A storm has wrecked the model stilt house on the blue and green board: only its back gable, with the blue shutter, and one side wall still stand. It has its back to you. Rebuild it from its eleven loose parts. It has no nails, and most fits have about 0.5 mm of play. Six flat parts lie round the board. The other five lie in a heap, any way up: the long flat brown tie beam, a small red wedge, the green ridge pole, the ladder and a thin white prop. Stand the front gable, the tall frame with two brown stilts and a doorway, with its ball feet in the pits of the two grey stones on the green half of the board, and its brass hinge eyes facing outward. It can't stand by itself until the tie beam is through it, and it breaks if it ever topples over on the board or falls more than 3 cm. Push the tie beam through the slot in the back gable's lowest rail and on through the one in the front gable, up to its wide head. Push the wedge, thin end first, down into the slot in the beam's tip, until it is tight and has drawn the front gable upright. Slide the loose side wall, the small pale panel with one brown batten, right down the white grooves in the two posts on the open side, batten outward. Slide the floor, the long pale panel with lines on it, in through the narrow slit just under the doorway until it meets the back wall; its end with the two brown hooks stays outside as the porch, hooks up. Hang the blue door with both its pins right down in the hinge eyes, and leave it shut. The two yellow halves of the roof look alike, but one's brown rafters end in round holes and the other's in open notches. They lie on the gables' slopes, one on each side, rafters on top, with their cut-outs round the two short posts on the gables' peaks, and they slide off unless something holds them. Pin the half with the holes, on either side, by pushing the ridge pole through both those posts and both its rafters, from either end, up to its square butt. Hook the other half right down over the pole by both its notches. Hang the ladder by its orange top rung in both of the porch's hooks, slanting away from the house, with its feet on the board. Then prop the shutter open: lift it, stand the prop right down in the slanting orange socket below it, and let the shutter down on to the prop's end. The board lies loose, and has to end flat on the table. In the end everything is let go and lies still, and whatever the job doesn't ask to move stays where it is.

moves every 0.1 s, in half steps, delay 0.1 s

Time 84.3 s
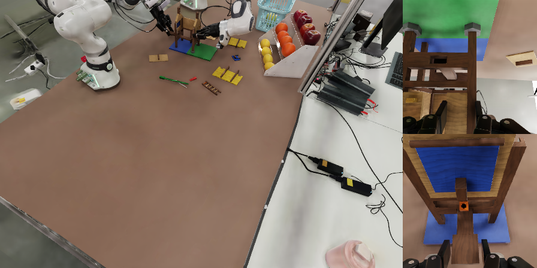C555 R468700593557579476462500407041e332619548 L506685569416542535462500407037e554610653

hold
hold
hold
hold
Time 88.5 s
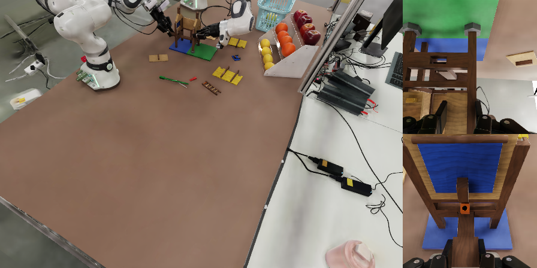C555 R470701592562575476464499407032e331621547 L506685569416542535462500407037e554610653

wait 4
R500498500502502504490
R500498500504502506490
R502498498504502506490
R502498498504502506490
R504498498
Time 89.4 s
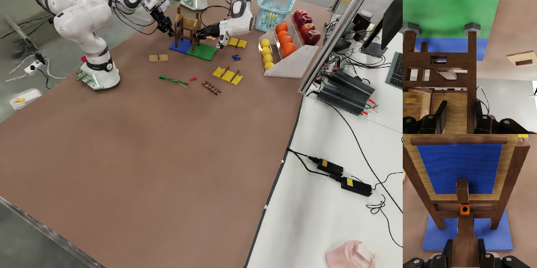C555 R470701592562575476464500407032e331621548 L506685569416542535462501407037e554610653

R504498498
R504498498
R504498496e513472509
R504498496e513472509
R504500496
R504500496
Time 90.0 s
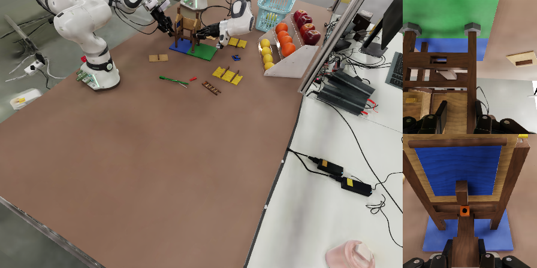C555 R470701592561576476463501407032e332620548 L506685569416542535462501407037e554610653

R504500496
hold
hold
hold
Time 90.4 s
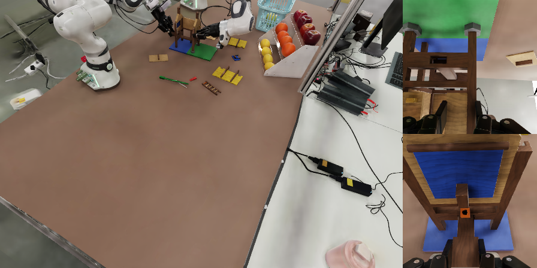C555 R471701592559577477463500407032e333617549 L506685569416542535462501407037e554610653

hold
hold
hold
hold
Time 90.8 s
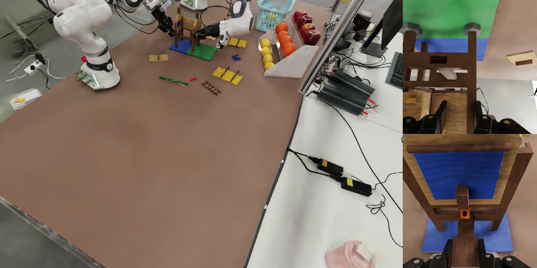C555 R471701592559577477463500407032e334617549 L506685569416542535462501407037e554610653

hold
R502502498
R504502496
R508502495
R510502495
R515502493
R517502491
R521502492
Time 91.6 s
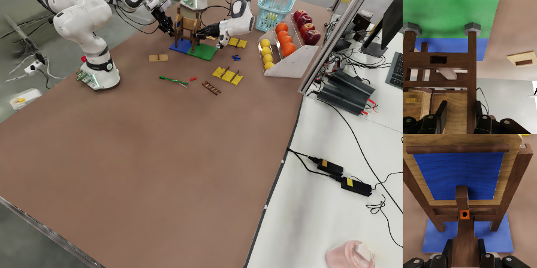C555 R471701592559577477463500407032e334617549 L506685569416542535462501407037e554610653

R523502490
R521502490
R517502493
R510502495
